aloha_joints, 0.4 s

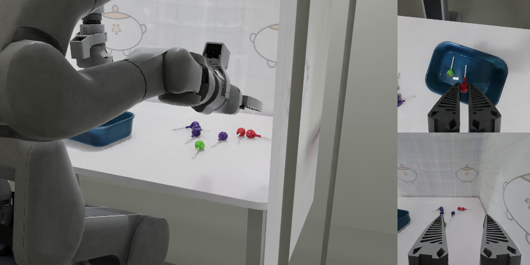R joints -144 5 9 -166 5 -24 7, 350 -262 166, 92 0 -38, -1 -100 -1, 119. L joints -34 41 123 -82 3 -49 -61, 483 191 77, -9 -4 -100, -7 100 -3, 23. Camera -625 -529 454, 89 32 -33, 34 -94 0
[-0.589, 0.722, 2.153, -1.428, 0.060, -0.855, -1.062, 0.19, -2.506, 0.084, 0.152, -2.891, 0.082, -0.426, 0.130, 0.99]

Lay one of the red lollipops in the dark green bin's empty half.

[-0.513, 0.738, 2.164, -1.393, 0.209, -0.914, -0.950, 0.10, -2.506, 0.084, 0.152, -2.891, 0.082, -0.426, 0.130, 0.99]
